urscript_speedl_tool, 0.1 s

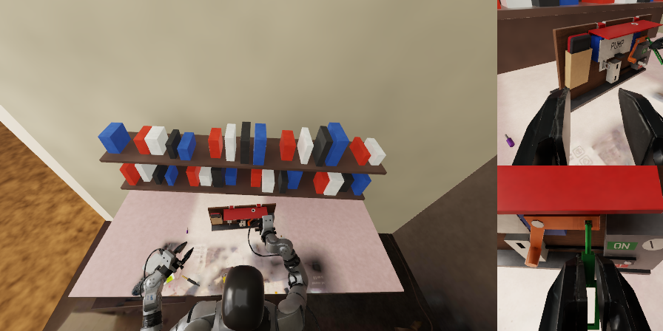R 93 901 458, -22 54 82, 98 11 19, 9. L -237 842 315, 56 4 83, 83 0 -56, 36. Camera 1021, 2 72 70, 100 -3 0

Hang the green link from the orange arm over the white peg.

speedl(in_tool([-0.005, -0.001, 0.014, -0.21, 0.40, -0.12]), a=5) # right
rq_move(255) # right
speedl(in_tool([0.000, 0.000, 0.000, 0.00, 0.00, 0.00]), a=5) # left
rq_move(138) # left
